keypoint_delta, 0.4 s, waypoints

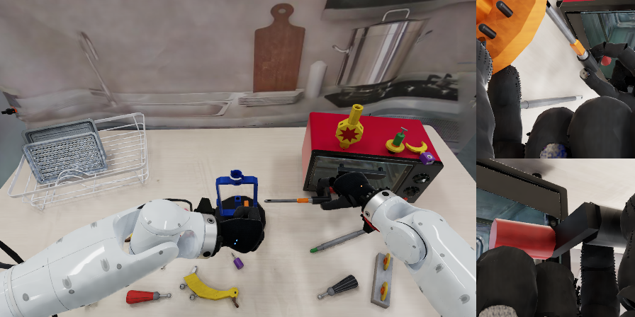R 202 595 407, -71 71 5, -2 4 -100, 15, tips 1 -142 190, 5 -167 184, -4 -127 90, 6 -125 86, 10 -127 69. L 3 564 309, -1 77 64, 100 1 1, 7, tips -14 152 185, -13 158 175, -11 134 94, -1 132 79, 10 126 67. Camera 697, -2 72 69, 100 3 0

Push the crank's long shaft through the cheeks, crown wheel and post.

R500500500500501485500500514t500500500i500500500 L500487523492499501505499501t500501500i500500500r500500500
